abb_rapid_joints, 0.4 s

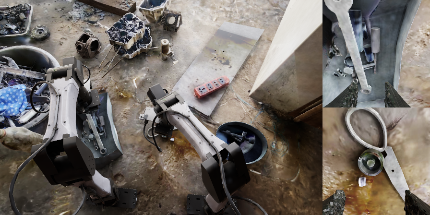R joints 36 107 85 -66 0 -42, 286 7 97, 2 1 -100, 98 -22 2, 59. L joints 19 103 93 -80 0 -5, 312 308 155, -1 0 -100, 39 -92 -1, 28. Camera 48 15 865, 39 2 -92, 8 -100 1
T_ROB_R: MoveAbsJ [36.2,107.2,84.8,-65.9,0.2,-42.1], vmax, fine, tool0;
T_ROB_R: g_MoveTo 59.0;
T_ROB_L: MoveAbsJ [18.7,103.4,93.2,-80.1,-0.2,-4.9], vmax, fine, tool0;
T_ROB_L: g_MoveTo 28.2;

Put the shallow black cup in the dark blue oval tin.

T_ROB_R: MoveAbsJ [36.5,108.8,83.8,-65.4,0.2,-41.9], vmax, fine, tool0;
T_ROB_R: g_MoveTo 59.9;
T_ROB_L: g_MoveTo 27.2;
